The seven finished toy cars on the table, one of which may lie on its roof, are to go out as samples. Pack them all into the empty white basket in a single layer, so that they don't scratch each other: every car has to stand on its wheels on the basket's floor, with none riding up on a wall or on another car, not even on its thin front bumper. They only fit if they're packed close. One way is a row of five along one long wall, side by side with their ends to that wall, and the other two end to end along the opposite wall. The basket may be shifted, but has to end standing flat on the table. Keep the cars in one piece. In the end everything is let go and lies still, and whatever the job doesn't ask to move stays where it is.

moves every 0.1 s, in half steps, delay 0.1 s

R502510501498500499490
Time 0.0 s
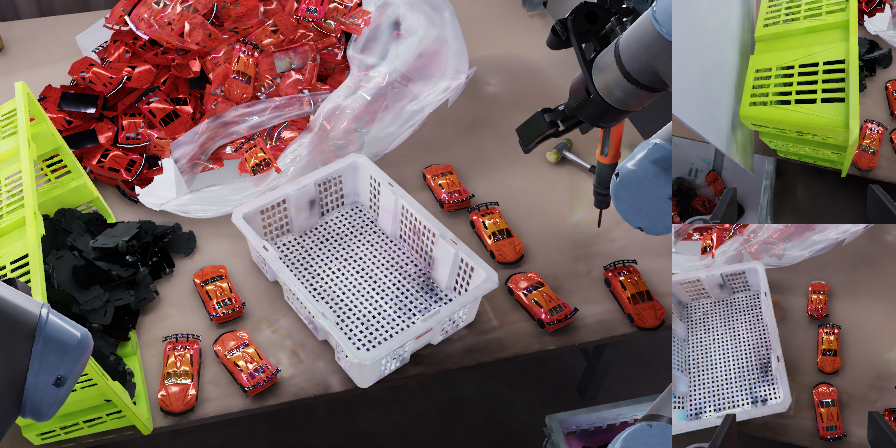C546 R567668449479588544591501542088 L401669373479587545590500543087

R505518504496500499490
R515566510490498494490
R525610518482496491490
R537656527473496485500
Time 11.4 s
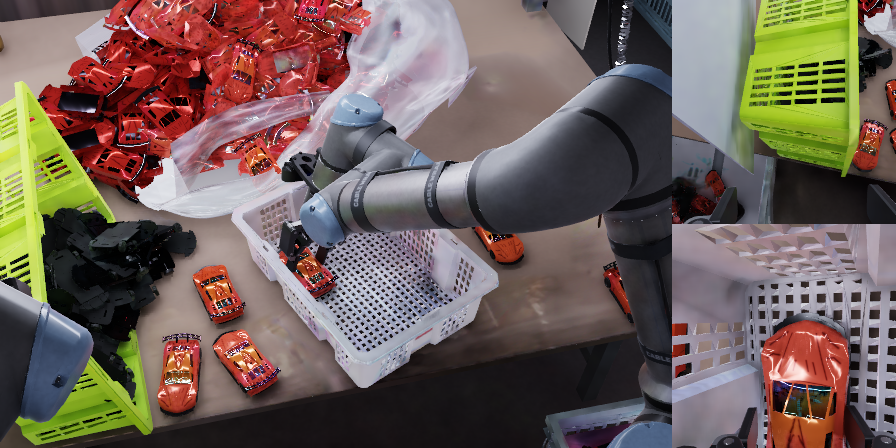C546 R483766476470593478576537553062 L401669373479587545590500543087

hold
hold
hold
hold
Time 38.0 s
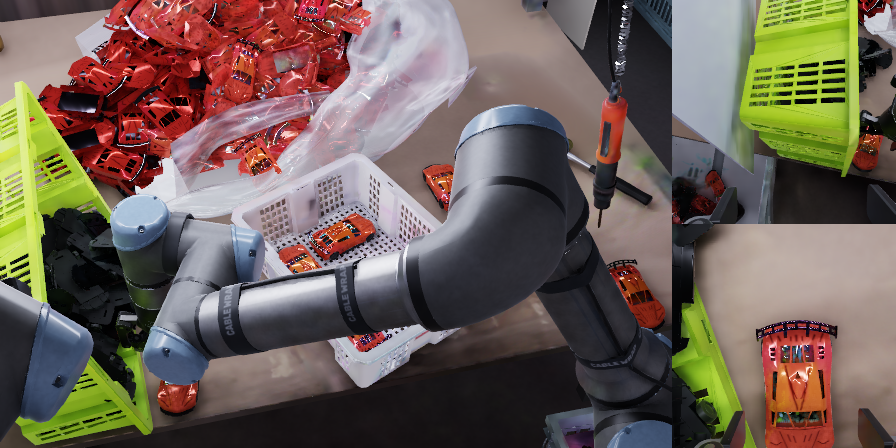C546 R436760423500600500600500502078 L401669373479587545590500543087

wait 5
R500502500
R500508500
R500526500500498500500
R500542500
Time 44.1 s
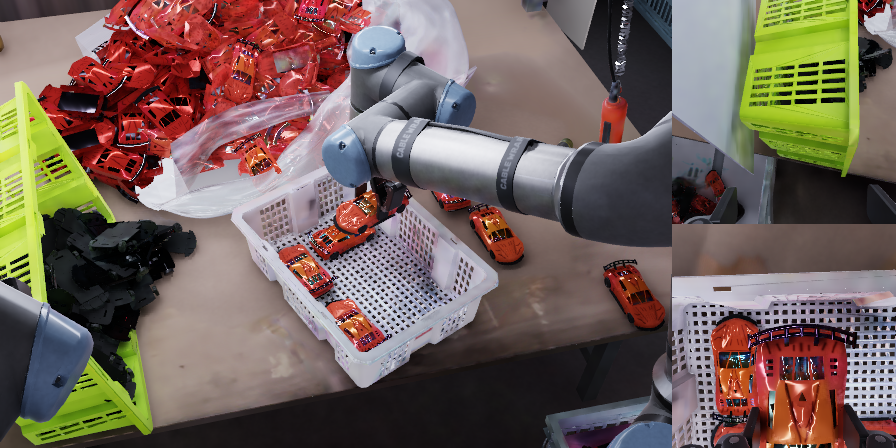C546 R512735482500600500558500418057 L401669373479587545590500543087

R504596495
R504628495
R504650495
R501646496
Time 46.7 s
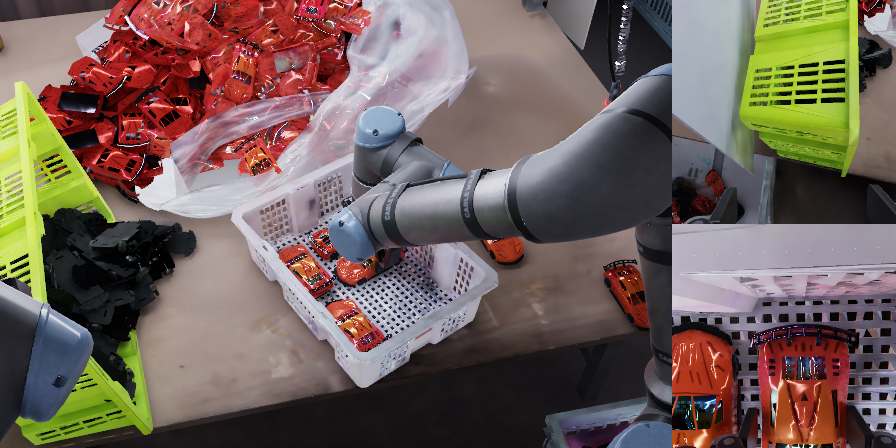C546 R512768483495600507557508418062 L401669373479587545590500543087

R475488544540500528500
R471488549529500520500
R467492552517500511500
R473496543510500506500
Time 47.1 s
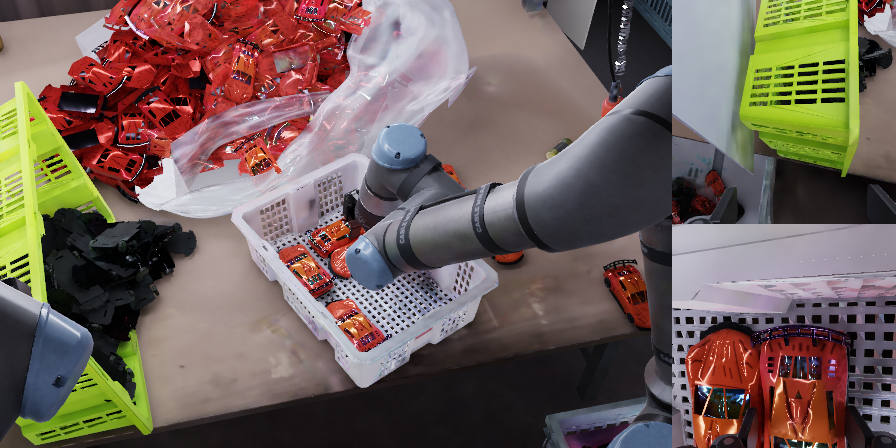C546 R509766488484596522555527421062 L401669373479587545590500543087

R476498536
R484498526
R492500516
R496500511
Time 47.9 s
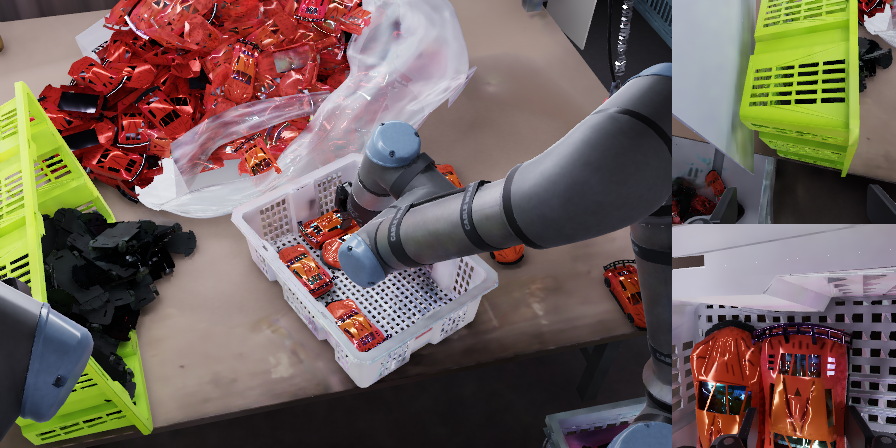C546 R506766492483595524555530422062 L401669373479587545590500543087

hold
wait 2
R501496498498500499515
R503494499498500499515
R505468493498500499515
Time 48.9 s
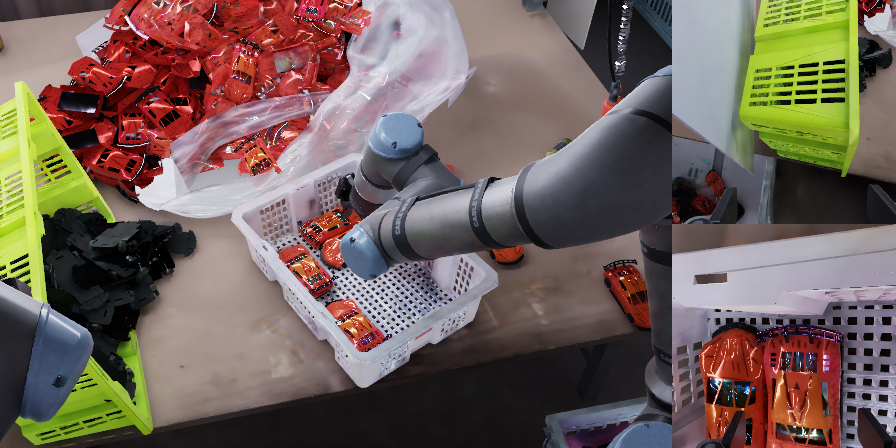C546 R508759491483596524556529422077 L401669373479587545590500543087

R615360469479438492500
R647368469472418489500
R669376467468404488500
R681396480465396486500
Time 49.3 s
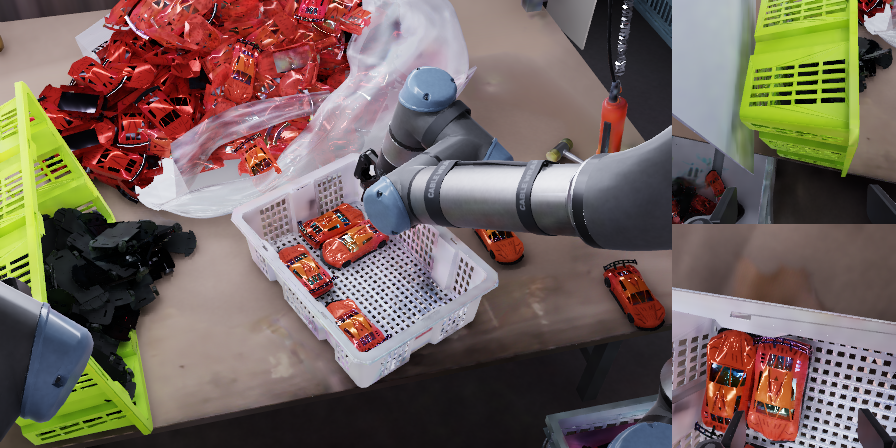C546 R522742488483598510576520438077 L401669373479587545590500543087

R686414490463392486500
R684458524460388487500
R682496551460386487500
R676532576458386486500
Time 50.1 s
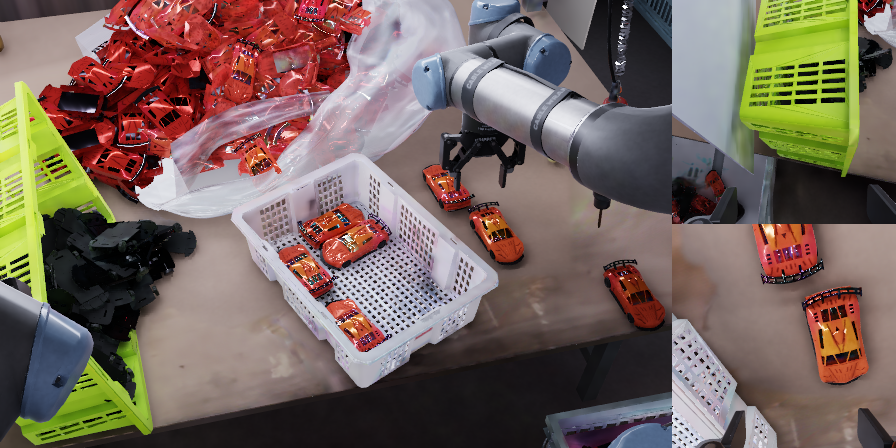C546 R564741499505596472598501520077 L401669373479587545590500543087

R561632515487464495500
R536610501493480497500
R520586493496490499500
R509556493
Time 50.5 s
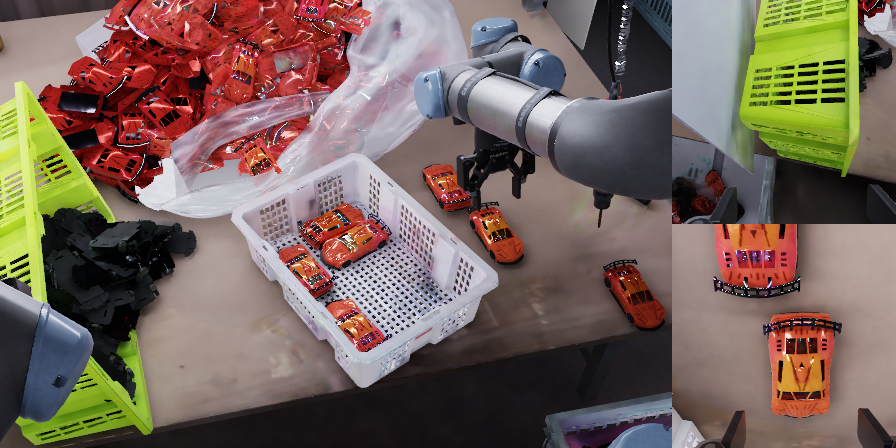C546 R571755501511594468594500535077 L401669373479587545590500543087

R505532493
R502518494
R501508496
R501504496
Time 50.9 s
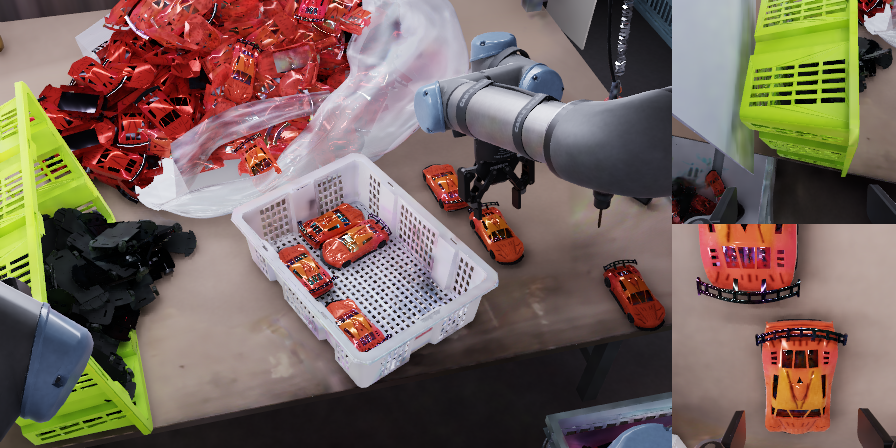C546 R572759501512594468593500536077 L401669373479587545590500543087

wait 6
R500504500
R501510498
R502526494500502500500
R503542493
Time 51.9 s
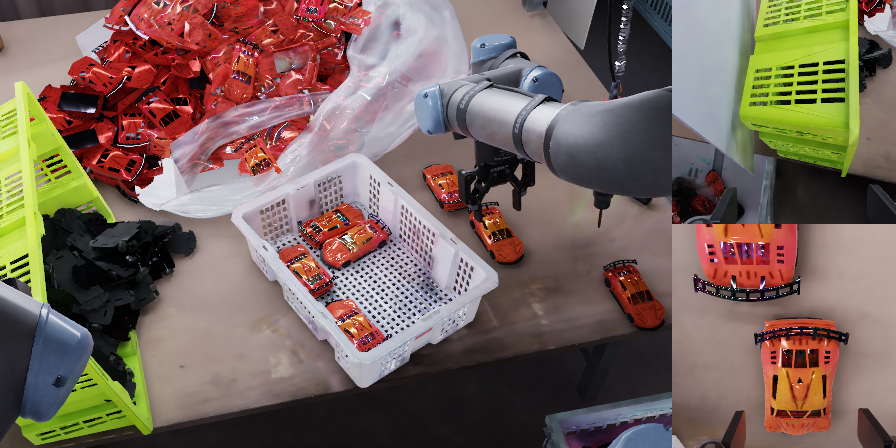C546 R572760500512594468593500536077 L401669373479587545590500543087

R504552491
R504558491
R503548493
R502536494
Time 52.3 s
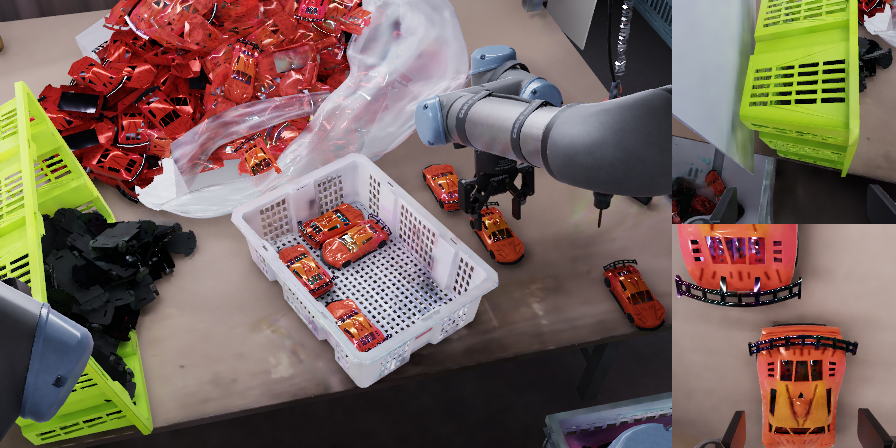C546 R573766499512594468594500535077 L401669373479587545590500543087

R501524496
R501514498
R501508498
R500504500
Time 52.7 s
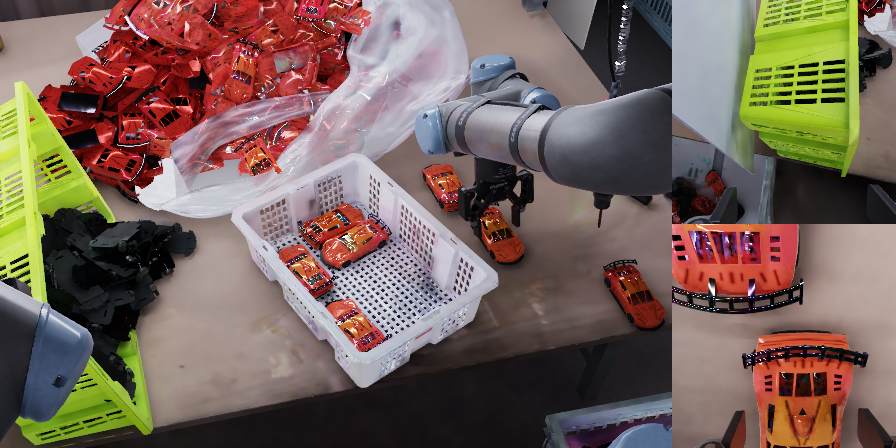C546 R573769499512594468594500535077 L401669373479587545590500543087

hold
hold
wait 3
R498498499500500500460
R500498500500500500460
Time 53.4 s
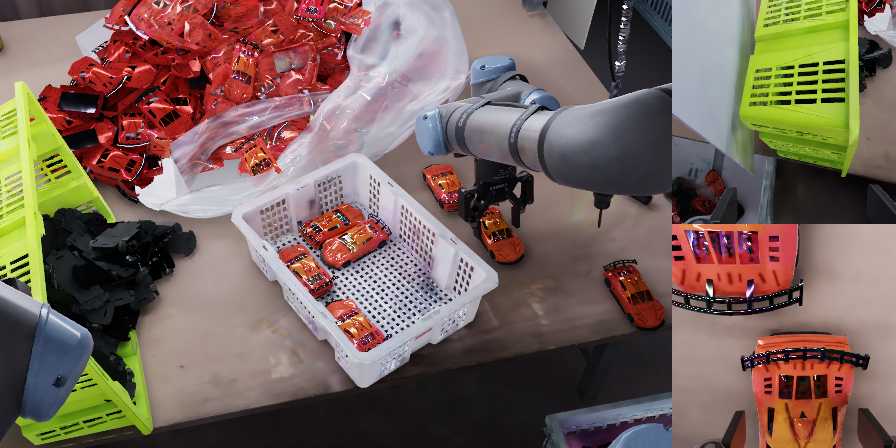C546 R573769499512594468594500535077 L401669373479587545590500543087

R500498500500500500460
hold
R499488502500500500466
R499478504500500500472
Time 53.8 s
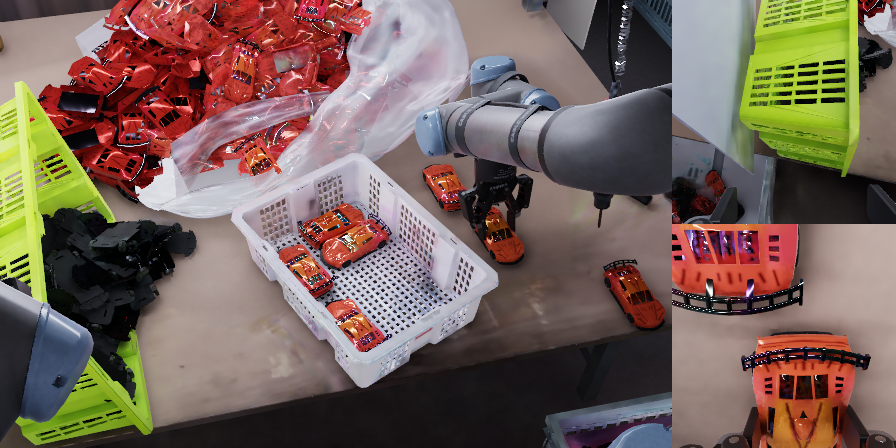C546 R573769499512594468594500535058 L401669373479587545590500543087

R496446509500500500472
R494414515500500500472
R482380508500510500490
R470354499500520500490
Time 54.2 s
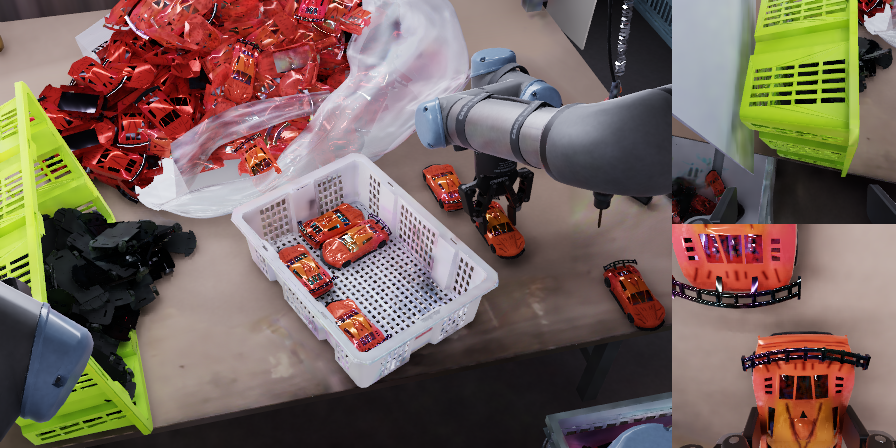C546 R572763500512594467594500535058 L401669373479587545590500543087

R443350463500546500490
R420352431502566501490
R399362401502586501490
R387370382500600500490
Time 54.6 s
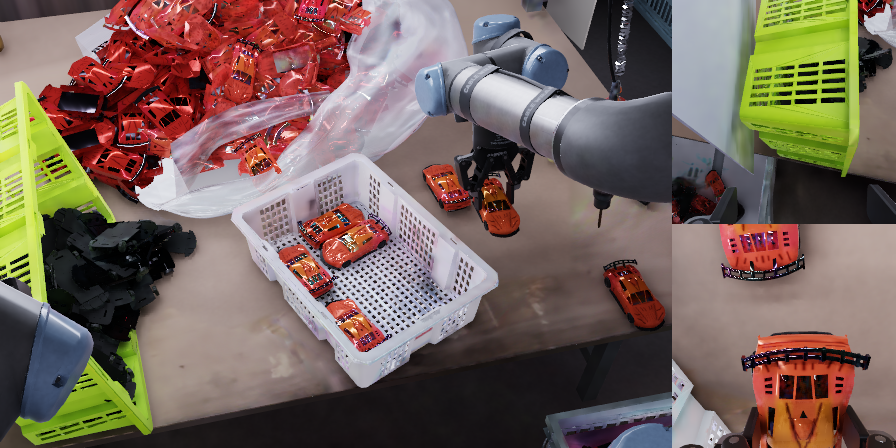C546 R565745495505594466599500515058 L401669373479587545590500543087

R379396368500608500490
R374418359500614500490
R369454355500618500490
R368484353500620500490
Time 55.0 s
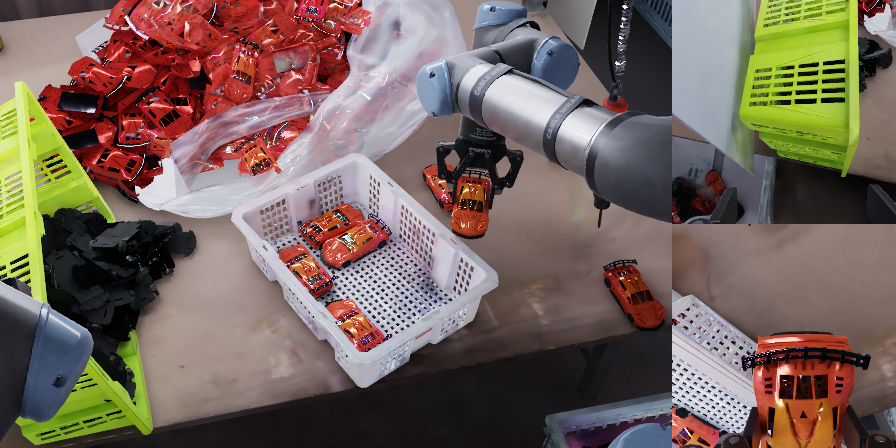C546 R551733479490594468595500470058 L401669373479587545590500543087

R373504357499616502490
R379516363499610502490
R406516393499586502490
R432514420499564502490
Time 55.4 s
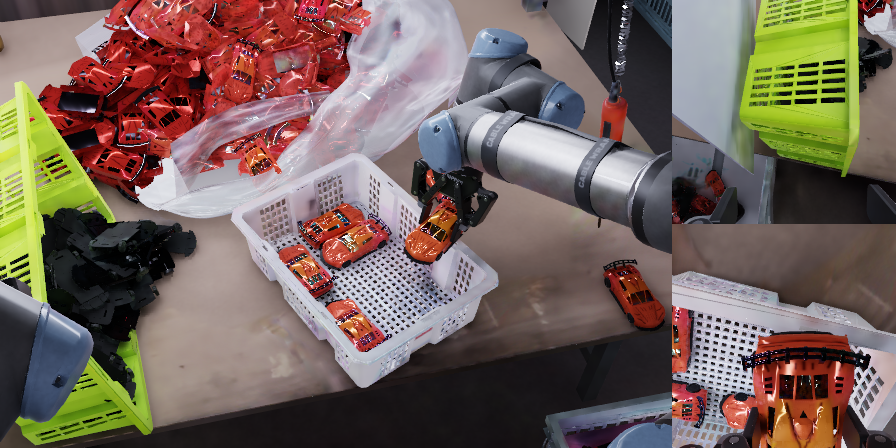C546 R535733463476594477570500429058 L401669373479587545590500543087

R457508449499540502490
R477506472499522502490
R487502484499510502490
R495502492
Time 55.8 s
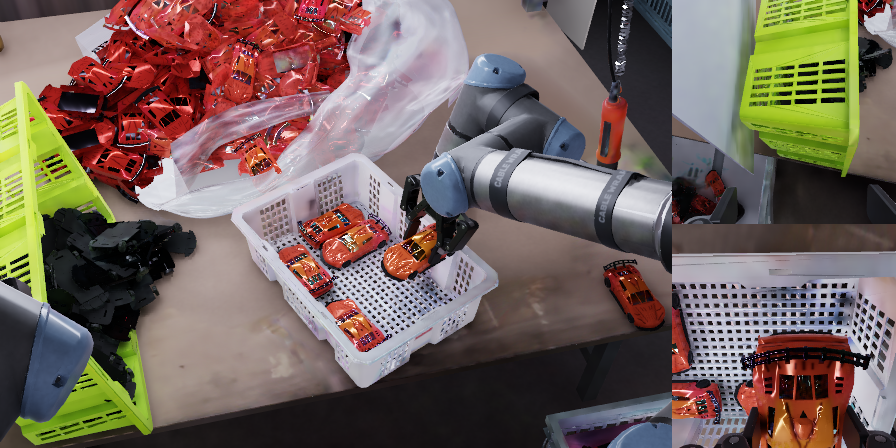C546 R531734457472594481558500419058 L401669373479587545590500543087

R498500495
hold
hold
hold
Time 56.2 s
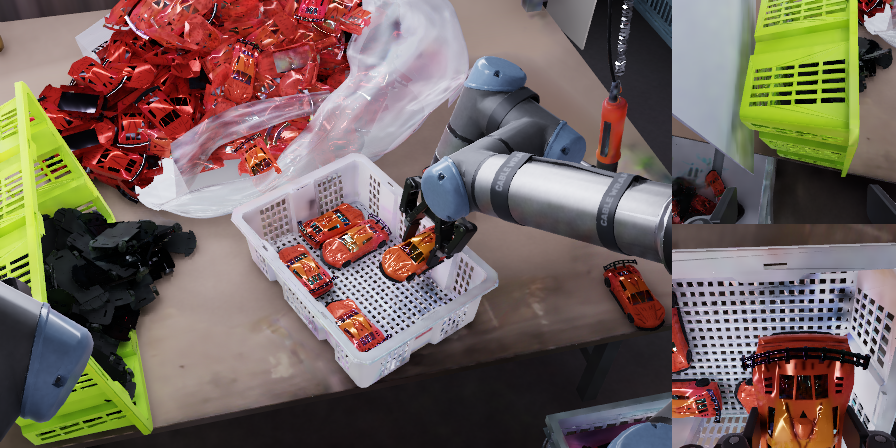C546 R530734457471594481558501418058 L401669373479587545590500543087

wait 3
R499510502
R499522502
R501560503
R504596501
R504628501
R504648501
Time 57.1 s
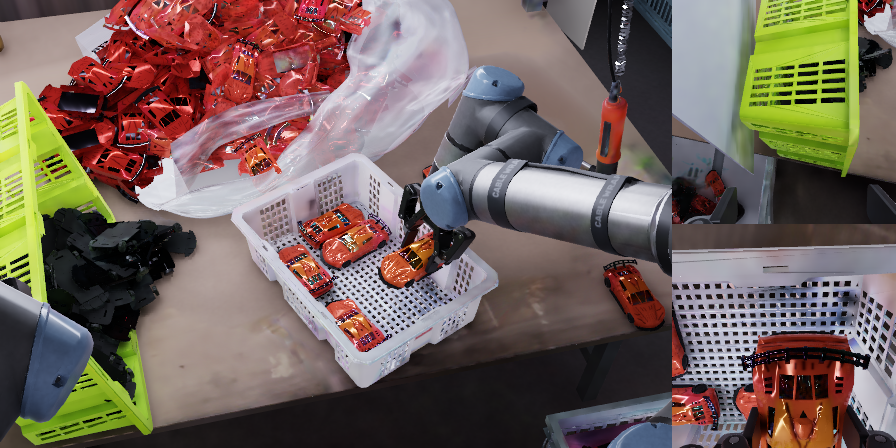C546 R530742457471594481558501418058 L401669373479587545590500543087

R504644501
R503636499
R503614499
R503594499
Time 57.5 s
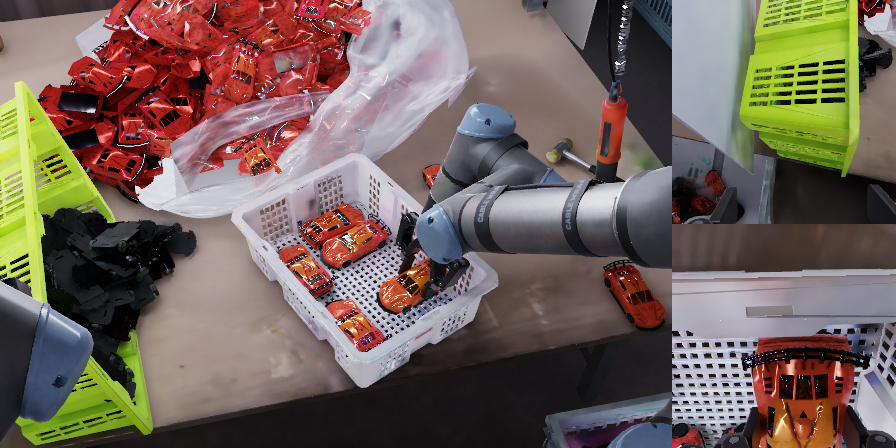C546 R530759457471594481558501418058 L401669373479587545590500543087

R503568499
R503546499
R502528501
R502516501
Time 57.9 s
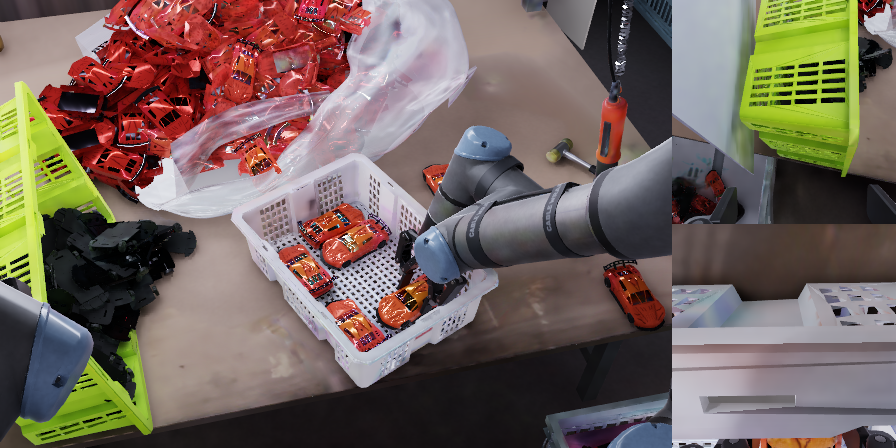C546 R530766457471594481558501418058 L401669373479587545590500543087

R502510501
R502506501
R502504501
hold
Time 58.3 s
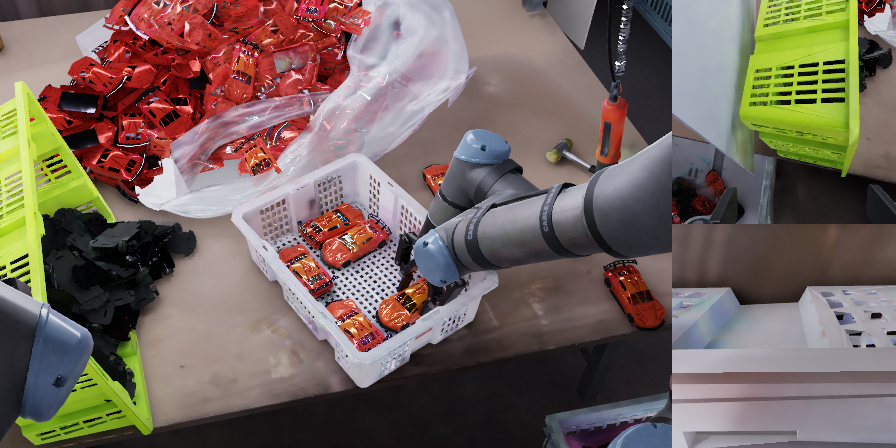C546 R530767457471594481558501418058 L401669373479587545590500543087

hold
hold
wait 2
R500500500501502498520
R500500500501502498520
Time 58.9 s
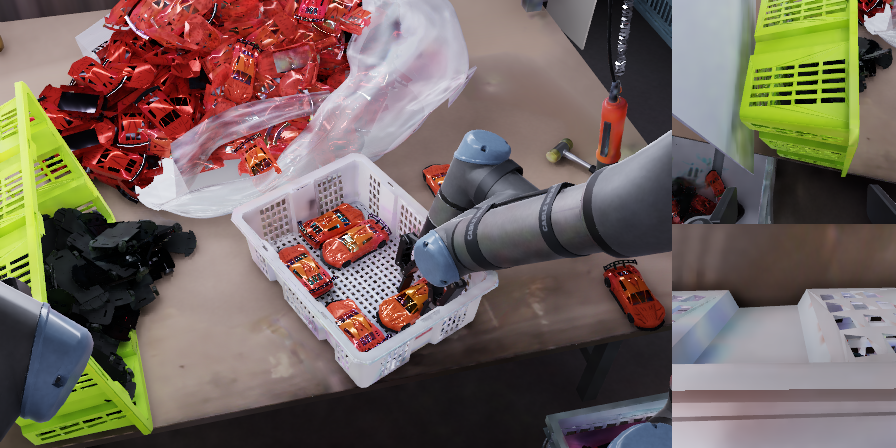C546 R530767457472594481558501418058 L401669373479587545590500543087

R500498500500500500520
R498494499500500500520
R498472499500500500515
R498450499
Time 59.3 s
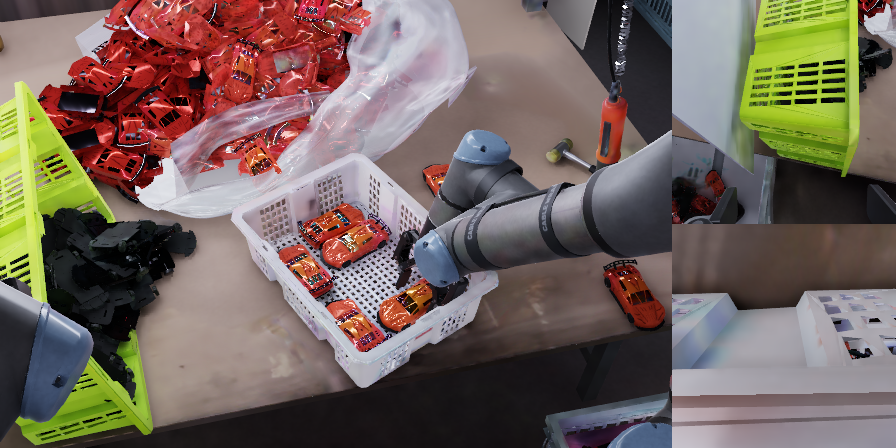C546 R531767457472594481557500418077 L401669373479587545590500543087

R500408500502496501500
R504374501503494499500
R525362501515474495500
R544362502525456490500
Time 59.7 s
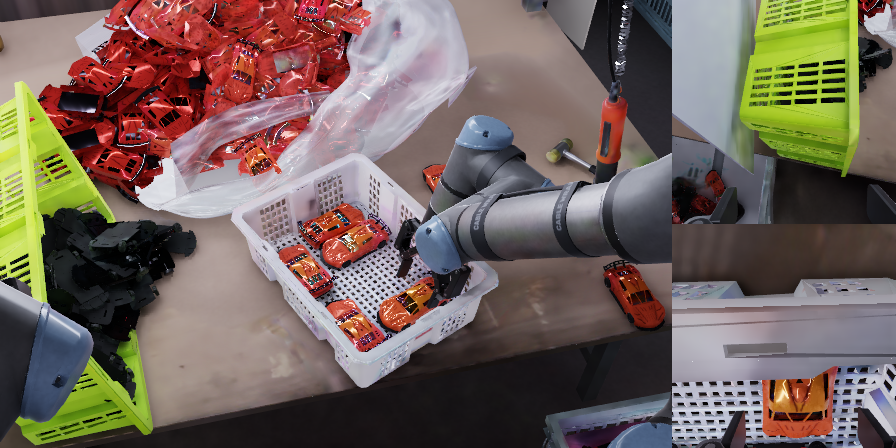C546 R531756457473594481558501419077 L401669373479587545590500543087

R568376501539434487500
R587392501550416483500
R599404504557404481500
R606412502560396478500
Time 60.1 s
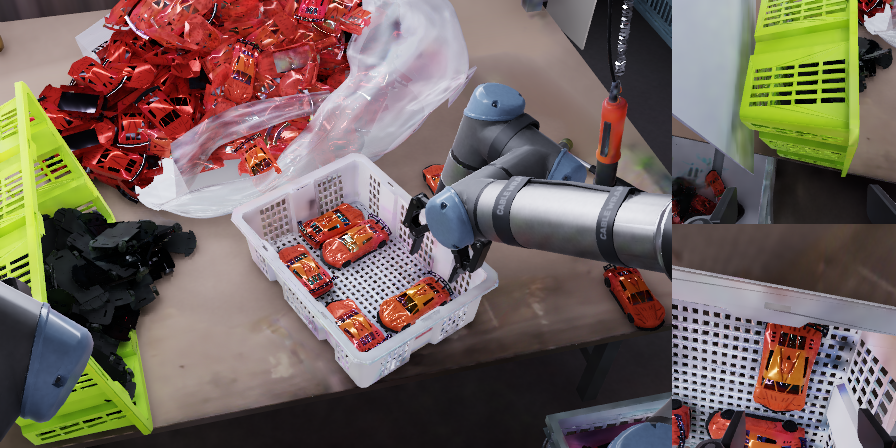C546 R540742457482598491579509439077 L401669373479587545590500543087

R619422503560398478500
R627428504558400477500
R653446503550414481500
R675462503545424483500
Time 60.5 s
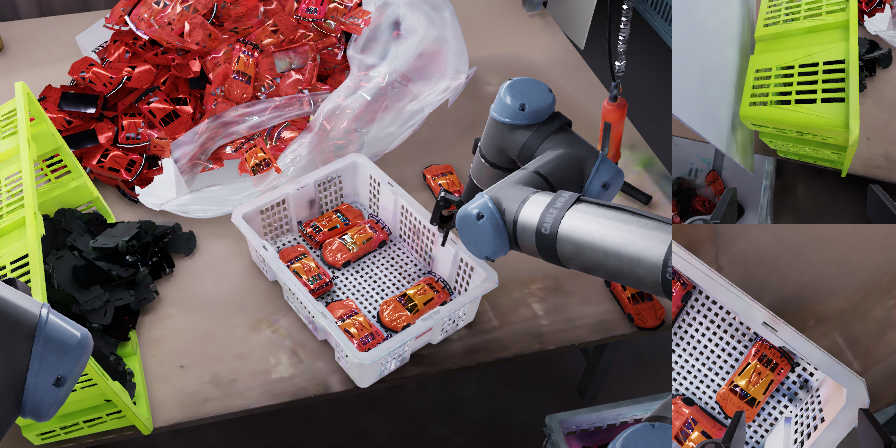C546 R554733458491599510597511480077 L401669373479587545590500543087

R698478503537436486500
R711488502533444487500
R720496501530448488500
R723500500528452489500
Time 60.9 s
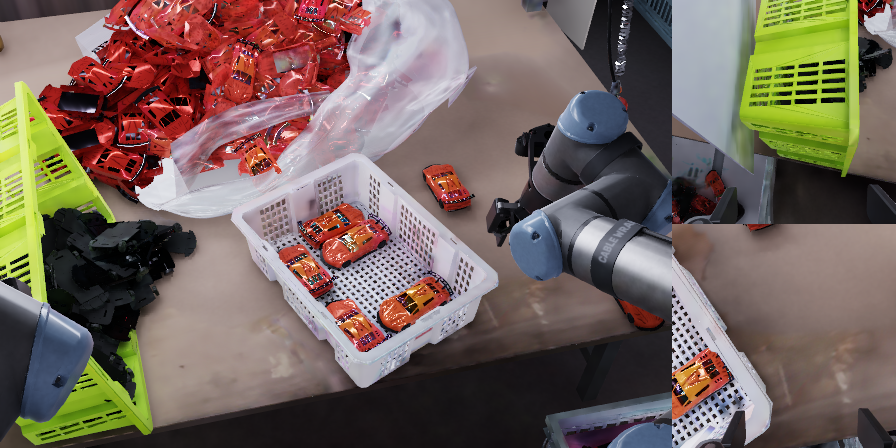C546 R578730458492597523599507508077 L401669373479587545590500543087

R721518499525460490500
R717534498520468493500
R709558497515478495500
R703578497508486497500
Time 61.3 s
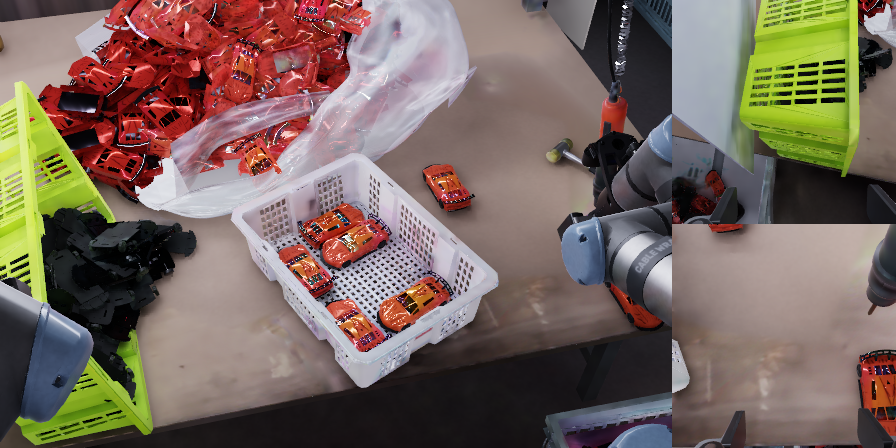C546 R604732459491595531597502524077 L401669373479587545590500543087

R669602501505492498500
R640620504
R593632510
R554640514
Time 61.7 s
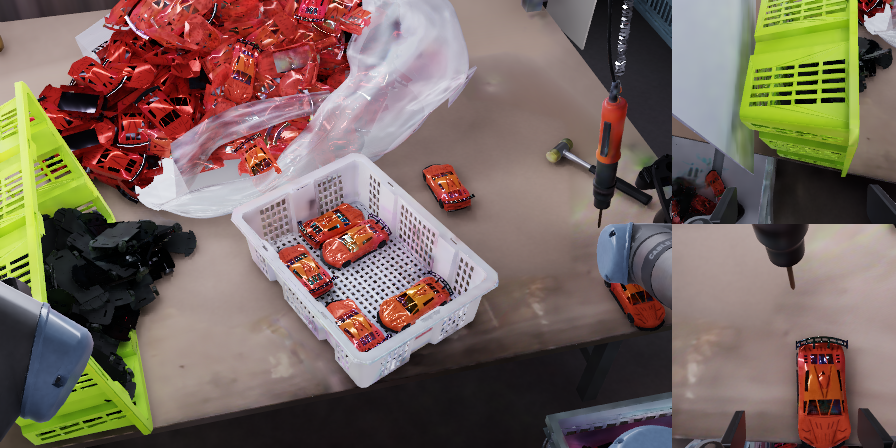C546 R624745460491594533596500527077 L401669373479587545590500543087

R527614513
R512588509
R505556504
R501532503
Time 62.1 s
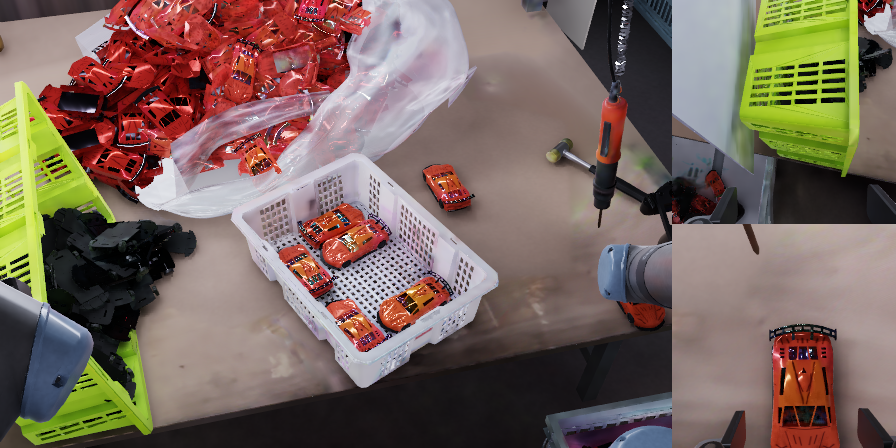C546 R627758461491594533596500527077 L401669373479587545590500543087

R502518501
R500508500
R500504500
hold
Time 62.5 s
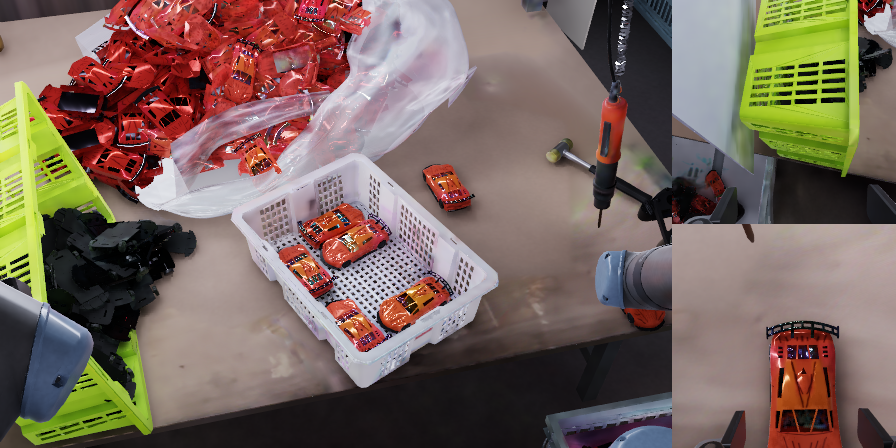C546 R627759461491594533596500527077 L401669373479587545590500543087

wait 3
R502506501
R503510503500502500500
R505526508
R506542511500504500500
R504552512
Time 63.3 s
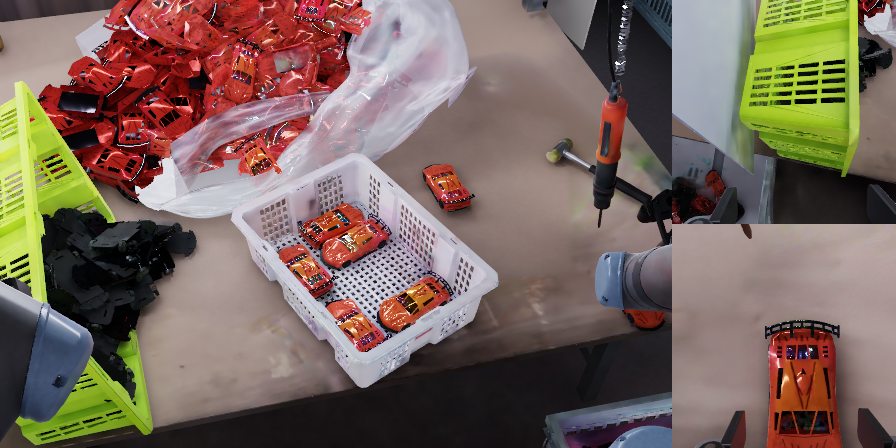C546 R627762462490594533596500527077 L401669373479587545590500543087

R502556511
R501546509
R500536506
R500522504
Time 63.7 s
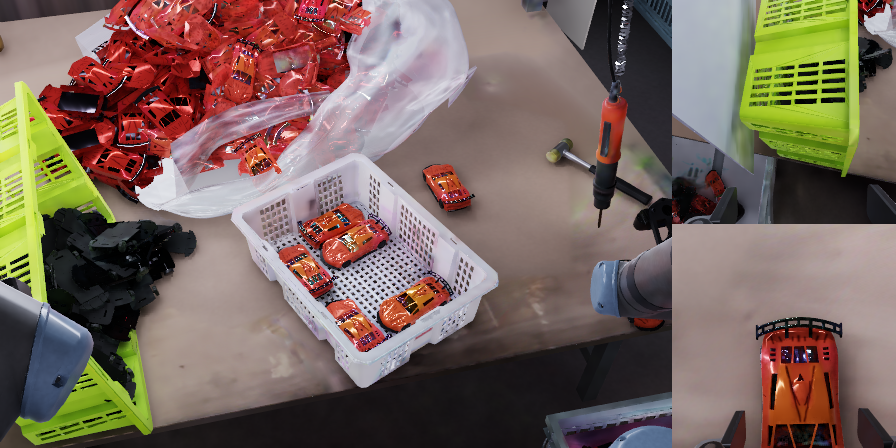C546 R628768463491594533597500526077 L401669373479587545590500543087

R499512504
R499506502
hold
hold
